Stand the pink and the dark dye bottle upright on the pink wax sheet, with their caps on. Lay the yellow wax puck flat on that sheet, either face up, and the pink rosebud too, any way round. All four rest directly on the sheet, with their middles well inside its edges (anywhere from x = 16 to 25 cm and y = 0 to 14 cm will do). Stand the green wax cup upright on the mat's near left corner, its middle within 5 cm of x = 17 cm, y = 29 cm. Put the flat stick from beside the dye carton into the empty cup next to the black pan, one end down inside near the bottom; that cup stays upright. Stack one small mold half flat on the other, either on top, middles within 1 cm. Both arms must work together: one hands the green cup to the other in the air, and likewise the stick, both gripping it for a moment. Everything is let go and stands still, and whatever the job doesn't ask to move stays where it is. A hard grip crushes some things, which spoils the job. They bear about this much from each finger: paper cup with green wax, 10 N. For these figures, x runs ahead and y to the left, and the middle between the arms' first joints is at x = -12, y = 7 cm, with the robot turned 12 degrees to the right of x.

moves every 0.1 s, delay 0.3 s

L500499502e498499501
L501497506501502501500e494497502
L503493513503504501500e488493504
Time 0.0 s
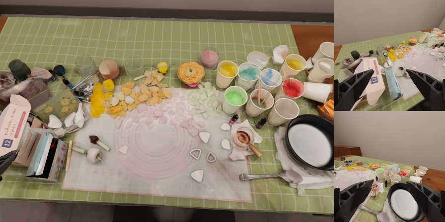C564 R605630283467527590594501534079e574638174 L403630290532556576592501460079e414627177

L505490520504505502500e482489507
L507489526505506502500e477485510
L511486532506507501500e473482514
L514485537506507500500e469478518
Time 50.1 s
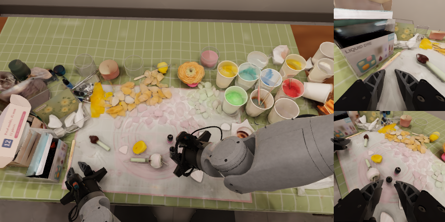C564 R507671299455581537563500577032e589559275 L424689291444545569578500563022e419636182

L499495497499510499500
L497494496499510500500
L498497497499506500500
L498497497499506500500e491485496
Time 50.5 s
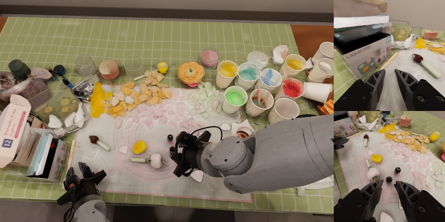C564 R507671299455581537563500577032e589559275 L425686290451547574583500555022e415631181

L499497497498508500500e487480496
L497496496498508500500
L498497497499507500500
L498497497499506500500
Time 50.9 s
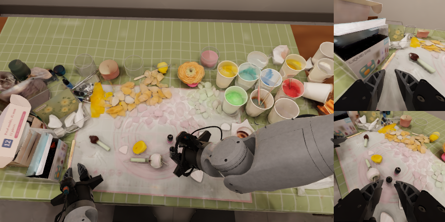C564 R507671300455581537564500577032e589559275 L425685289460548578589500546022e408623179

L499498497499506500500
L499497498500506500500
L499498498499505500500
L499498498499505500500
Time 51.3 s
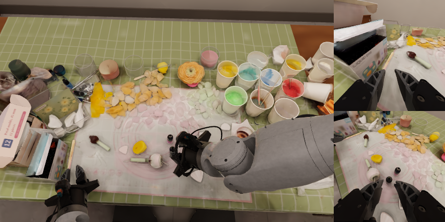C564 R507671300455581537564500577032e589559275 L425684288468550581593500536022e402615180

L499498499499505500500
L498498498499505500500
L499497498500505500500
L499498498499505500500
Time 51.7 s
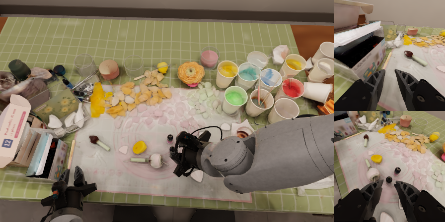C564 R507671300455581537564500577032e589559275 L425683287475551582596500529022e399608181

L499498498499506499500
L499497498499506500500
L498498497499505500500
L499498499500503500500e505495493
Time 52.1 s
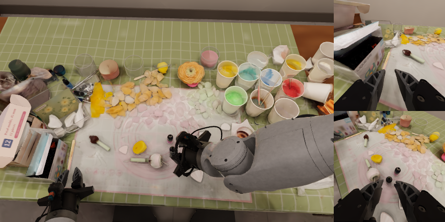C564 R507671300455581537564500577032e589559275 L425682286482552583598500522022e396603181

Le506500492
hold
hold
hold
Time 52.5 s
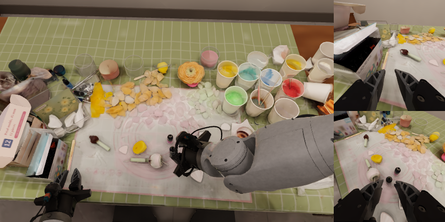C564 R507671300455581537564500577032e589559275 L425682285487553584599500516022e396598181

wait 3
L497503501499493500500
L493507501498486499500
L496507503499485498500
L497507504499485498500
L497508504499488499500
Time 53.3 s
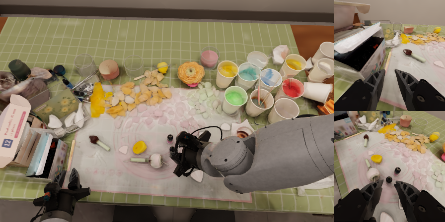C564 R507671300455581537564500577032e589559275 L423682286480554582597501523022e397602180

L497509505499491499500
L498510505499495499500
L499509505
L498508503
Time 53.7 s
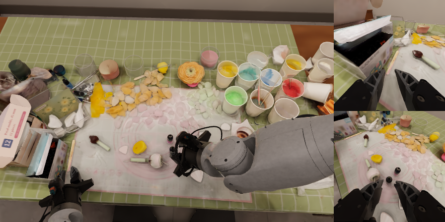C564 R507671300455581537564500577032e589559275 L421685287465555576591500542022e402614179

L499508502
L500505501
L501502500
L504501500
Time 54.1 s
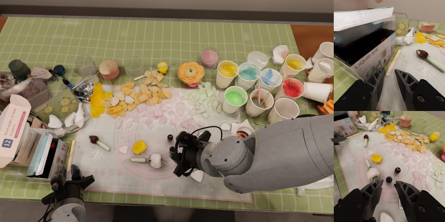C564 R507671300455581537564500577032e589559275 L420689289463556574590500544022e404618180

L507501500
L508501500
L508501500
L508501500
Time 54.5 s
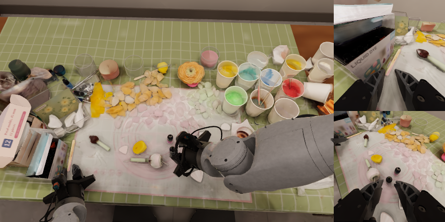C564 R507671300455581537564500577032e589559275 L420689289463556574590500544022e404619181

L508501500
L509501501
L509501501
L506496499500501500500
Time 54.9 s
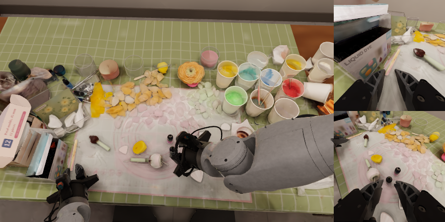C564 R507671300455581537564500577032e589559275 L423689290463556574590500544022e405621181

L503492498500503500500
L500490496501506500500
L498490495501508500500
L497491493500509501500
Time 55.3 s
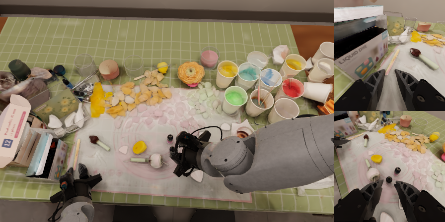C564 R507671300455581537564500577032e589559275 L425688290464556575590500543022e406621181

L498491493501510501500
L498492492501511501500
L497492492501511501500
L498496495500506501500
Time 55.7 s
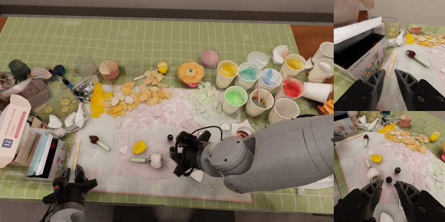C564 R507671300455581537564500577032e589559275 L425684288473554580595499532022e400611181

L498500497
hold
hold
hold
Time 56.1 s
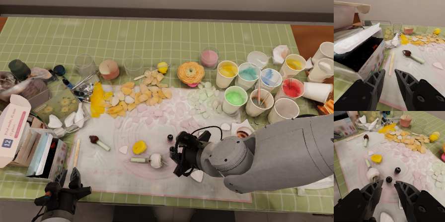C564 R507671300455581537564500577032e589559275 L424682286482553583598500521022e396601181

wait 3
L500503504498502500500
L499507508496504499500
L498508510497504499500
L497508509498503500500e502509500
L498510507e505513497
L497510506
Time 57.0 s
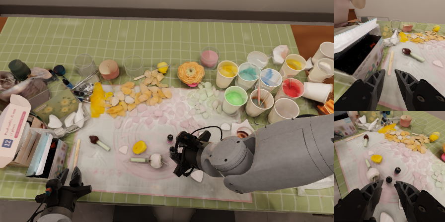C564 R507671300455581537564500577032e589559275 L424684288486557581598499518022e395601183

L499510504
L500510504
L500506502
L501502501
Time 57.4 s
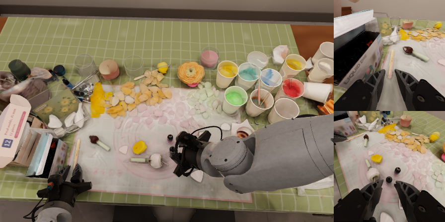C564 R507671300455581537564500577032e589559275 L424687290487558581599500516022e395604183

L501501500500500500492
L501501500500500500492
L500501500500500500488
L500501500500500500489
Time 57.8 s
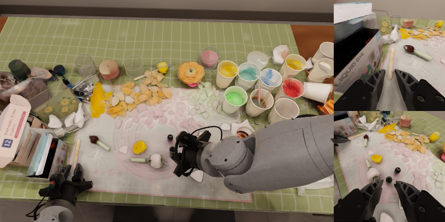C564 R507671300455581537564500577032e589559275 L424689291487558581599500516021e395606184

L500500500500500500492
L500500500500500500493
L500500500500500500495
L500500500500500500495
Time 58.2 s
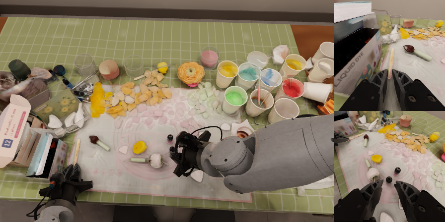C564 R507671300455581537564500577032e589559275 L424689291487558581599500516009e395606184

L501497495
L502494491
L502492490
L501492490e509492486
L501491490e511492484
L501491491
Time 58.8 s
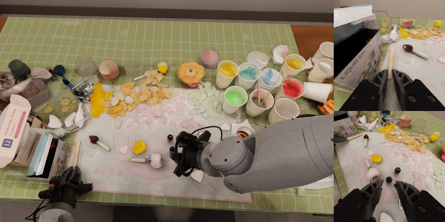C564 R507671300455581537564500577032e589559275 L424688289487558581599500515009e396604183

L501489493
L501488495
L500486498e515495483
L500486500e519498480
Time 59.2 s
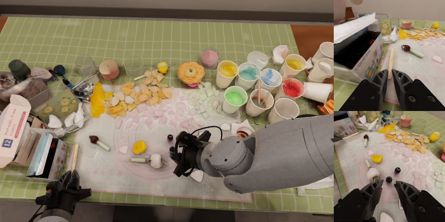C564 R507671300455581537564500577032e589559275 L425685285487558581599500516009e399601178

L498485501
L499485501
L499491500e512499490
L500497500e511503491
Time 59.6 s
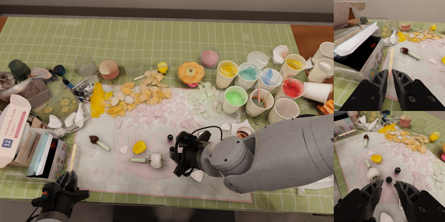C564 R507671300455581537564500577032e589559275 L425680284487558581599500516009e403598172

L499498501
hold
hold
hold
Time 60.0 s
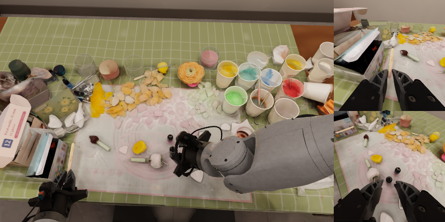C564 R507671300455581537564500577032e589559275 L425677284487558581599500516009e406597169

R504499502499502500500e503499498
R515498507498506501500e512497491
R530497513497510504500e523495482
R541495516495515507500e533494471
R548492517493519510500e540497462
R547489515492522515500e544502454
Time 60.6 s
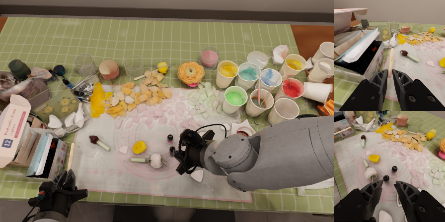C564 R511670301455581538568503574032e593558272 L425677284487558581599500516008e406597169

R541486512493523520500e544510448
R531483506493523525500e542519445
R519481502493521529500e537528445
R506478501495519532500e530536448
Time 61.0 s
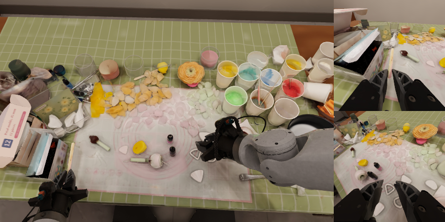C564 R529667305450576542582525552032e608559256 L425677284487558581599500516008e406597169

R496475501497516533500e523542454
R488474499498513533500e516544461
R484473500499510530500e510543470
R484476499500507525500e505538478
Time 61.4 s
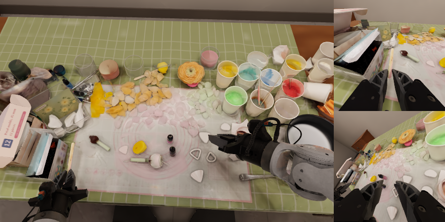C564 R534658305434554552573563526032e621570234 L425677284487558581599500516008e406597169

R487480500500505519500e502530485
R492488500500503512500e500518492
R496494501501501505500e500508497
hold
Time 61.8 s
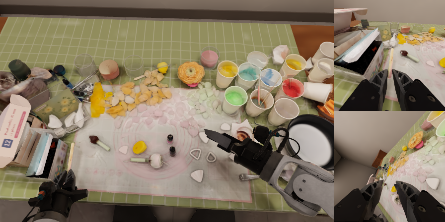C564 R527648305425525561544588518032e625586223 L425677284487558581599500516008e406597169

hold
hold
hold
L501500502501501500492e498500502
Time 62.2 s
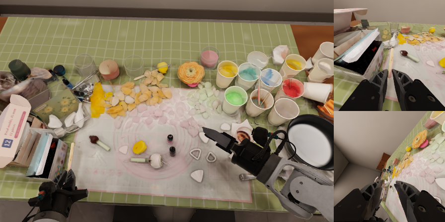C564 R526646305424519563538591518032e625590221 L425677284487558581599500516008e406598169

L505499506502503500492e493500506
L511498510502506499492e486501512
L517498515503509498492e481500518
L521496519505511498492e475501526
L525494522506513498492e472500532
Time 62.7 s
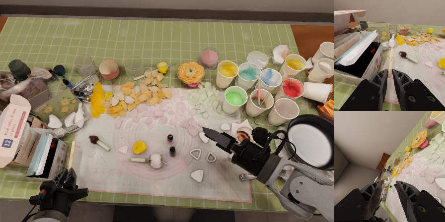C564 R526646305424519563538591518032e625590221 L426676286490556582599499513008e404598171

L531494522506515497492e471499539
L535493523506516497492e471498545
L539492522506518497492e472497551
L541491521507520497492e475494557
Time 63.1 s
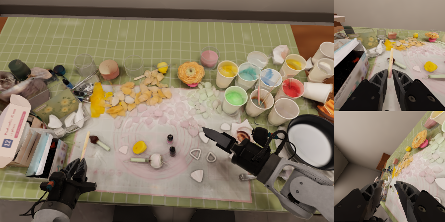C564 R526646305425519563538591518032e625590221 L436674294506550587600495496008e394597183

L542490519507520498492e479492562
L544490516506520498492e485490565
L546489514506521498492e491488566
L545489511506521498492e498486566
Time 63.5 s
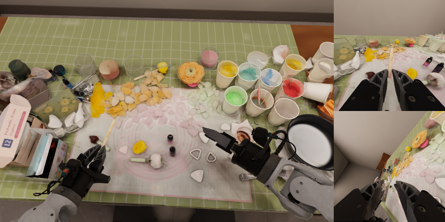C564 R526646305425519563538591518032e625590221 L453669302531540586595492469008e384595205

L545489507506520498492e504485564
L541489505506519499492e510482562
L540490502505519499492e515481559
L538490500505518500492e520481554
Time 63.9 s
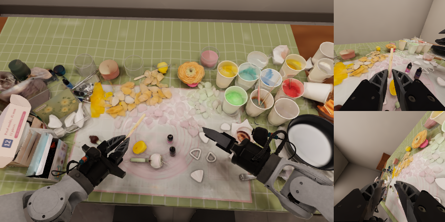C564 R526646305425519563538591518032e625590221 L472664307557530576581492442008e382590232

L535491498505517500492e523481548
L531493496504516500492e524483542
L527495495503514501492e524485535
L523495495503511500492e522487529
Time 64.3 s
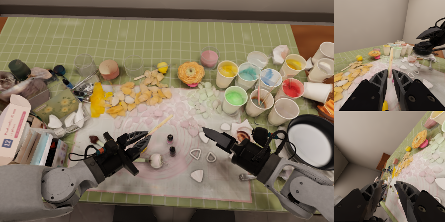C564 R526646305425519563538591518032e625590221 L489659307576523560563495422008e389583255

L518496496502509500492e519490522
L512499497501507501492e514492515
L507499499501504501492e509495509
Le504498504
